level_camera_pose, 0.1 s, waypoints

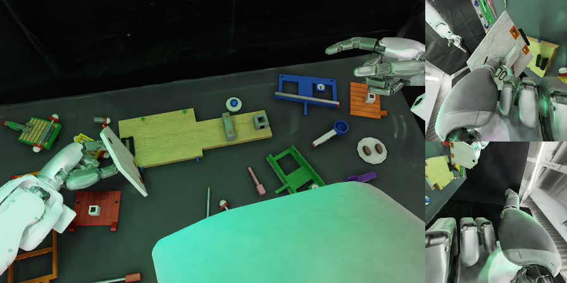R 246 486 370, -96 13 -24, 13 -56 -82, 95, tips -61 -42 198, -63 -158 198, -25 -78 97, -5 -81 91, 14 -86 82. L -210 663 256, 80 56 21, -45 32 83, 14, tips -43 83 193, -43 105 193, -27 76 99, -5 78 94, 13 84 84. Camera 799, 0 91 42, 100 0 0
R562622342404513476513444418095t500500500i500500500m500500500r500500500l500500500 L448666314580556521455532583014t500500500i500500500m500500500r500500500l500500500

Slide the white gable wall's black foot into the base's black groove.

R562622342403512477513444418095 L446667316575563518466515593000
